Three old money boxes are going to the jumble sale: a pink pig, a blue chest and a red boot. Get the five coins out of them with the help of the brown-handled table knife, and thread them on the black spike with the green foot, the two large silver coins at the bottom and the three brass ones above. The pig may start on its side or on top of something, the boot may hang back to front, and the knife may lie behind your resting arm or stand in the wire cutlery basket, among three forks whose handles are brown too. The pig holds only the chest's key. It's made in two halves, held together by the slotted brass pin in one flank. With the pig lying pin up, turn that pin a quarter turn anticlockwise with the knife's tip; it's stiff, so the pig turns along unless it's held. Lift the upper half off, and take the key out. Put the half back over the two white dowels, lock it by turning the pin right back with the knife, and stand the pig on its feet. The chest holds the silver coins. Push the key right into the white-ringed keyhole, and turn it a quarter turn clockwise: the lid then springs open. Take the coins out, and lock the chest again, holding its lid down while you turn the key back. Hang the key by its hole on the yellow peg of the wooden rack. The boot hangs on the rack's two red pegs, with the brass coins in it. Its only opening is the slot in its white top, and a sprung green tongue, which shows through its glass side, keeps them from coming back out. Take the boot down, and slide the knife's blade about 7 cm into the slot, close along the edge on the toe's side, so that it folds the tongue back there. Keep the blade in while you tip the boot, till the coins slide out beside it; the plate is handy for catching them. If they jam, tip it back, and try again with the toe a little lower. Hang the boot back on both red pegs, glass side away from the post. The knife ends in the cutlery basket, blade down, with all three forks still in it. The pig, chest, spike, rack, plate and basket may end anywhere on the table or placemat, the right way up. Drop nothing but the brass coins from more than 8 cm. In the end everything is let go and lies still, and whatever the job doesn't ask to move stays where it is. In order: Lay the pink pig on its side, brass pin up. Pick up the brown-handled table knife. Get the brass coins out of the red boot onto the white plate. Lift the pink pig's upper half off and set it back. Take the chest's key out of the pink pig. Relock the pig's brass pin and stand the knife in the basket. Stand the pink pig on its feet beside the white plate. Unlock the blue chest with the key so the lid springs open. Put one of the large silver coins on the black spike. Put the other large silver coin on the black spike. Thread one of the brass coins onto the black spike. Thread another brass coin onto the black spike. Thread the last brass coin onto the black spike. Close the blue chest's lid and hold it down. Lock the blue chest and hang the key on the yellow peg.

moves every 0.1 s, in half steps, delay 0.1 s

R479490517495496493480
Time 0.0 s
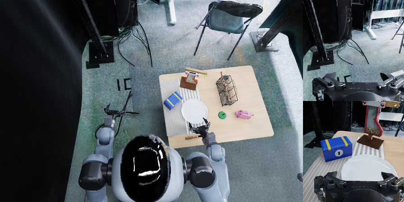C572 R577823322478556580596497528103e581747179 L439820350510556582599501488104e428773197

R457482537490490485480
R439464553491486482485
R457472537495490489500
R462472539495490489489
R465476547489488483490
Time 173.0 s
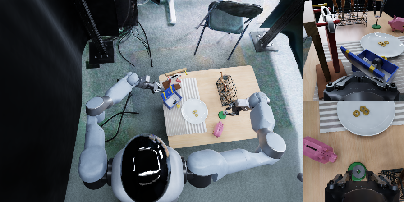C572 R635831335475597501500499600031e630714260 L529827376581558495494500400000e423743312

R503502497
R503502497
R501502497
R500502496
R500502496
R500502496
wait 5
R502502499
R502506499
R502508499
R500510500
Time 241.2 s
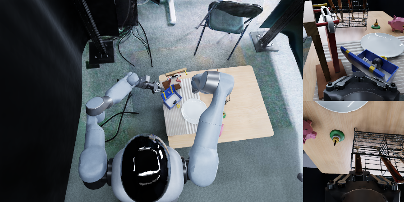C572 R624805360571570498496507600018e566670322 L529827376581558495494500400000e423743312

R511480495503498523500
R515480494503498523500
R521482494503498524500
R528482495503500529500
R535482497504500531500e605476429
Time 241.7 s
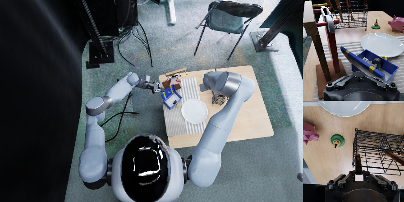C572 R627801358552585501492504600018e581659312 L529827376581558495494500400000e423743312

R539482499505500533500e613488422
R536488503503502535500
R538488508503502533500
R545490510502502532500e580530442
R549494510500502532500e580546446
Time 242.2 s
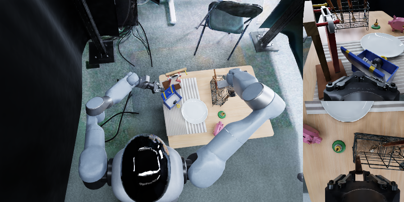C572 R634799357527596501491501600018e600659299 L529827376581558495494500400000e423743312

R546498514502502532500
R548502511501502530500
R531502507500502517500
R532506504501502513500
R521508504500500517500
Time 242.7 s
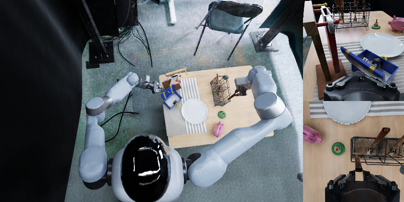C572 R642799359502600500491500600018e612670292 L529827376581558495494500400000e423743312

R532510500500502515500
R522506502499502509500
R517504504500502506500e512532497
R515504500499500509500e513536495
R519506499500500511500
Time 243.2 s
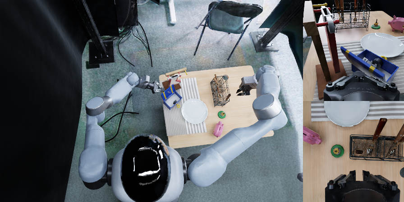C572 R646801359491600499491500600016e614679293 L529827376581558495494500400000e423743312

R520506503500502511500
R522506500499502509500
R519504499500500504500
R510502503
Re506510493
